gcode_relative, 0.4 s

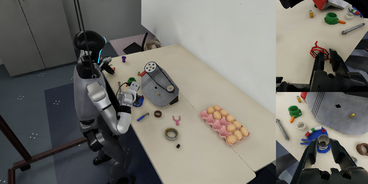R 241 -32 64, 60 50 -62, 63 -78 -1, 31. L 188 317 22, 58 -57 -58, -68 -74 4, 15. Camera -68 -805 863, 28 68 -67, 93 -38 0

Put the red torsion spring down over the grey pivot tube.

T1 G91 G1 X0.7 Y-0.9 Z0.2 A-0.1 B0.1 C15.1 S0.0
T2 G91 G1 X9.6 Y-5.3 Z4.6 A7.9 B7.2 C-0.4 S0.0
